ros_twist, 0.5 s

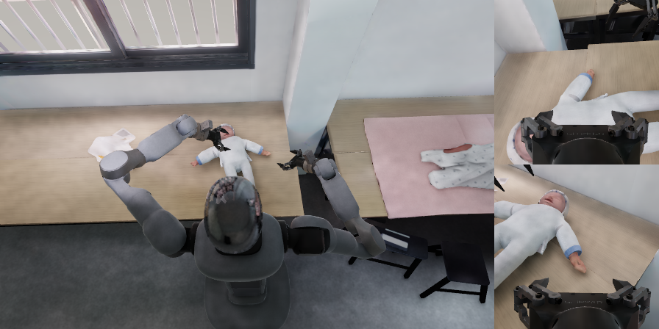R 510 -223 130, 57 54 -62, 69 -72 2, 102. L 578 65 195, 21 -61 -76, -98 -13 -16, 95. Camera -182 -37 1406, 46 1 -89, -2 -100 -2

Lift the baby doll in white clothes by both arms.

right_twist: {linear: {x: 0.062, y: 0.044, z: -0.025}, angular: {x: -0.03, y: 0.02, z: 0.25}}
right_gripper: {position: 0.102}
left_twist: {linear: {x: -0.028, y: 0.116, z: -0.003}, angular: {x: -0.13, y: 0.06, z: 0.19}}
left_gripper: {position: 0.102}
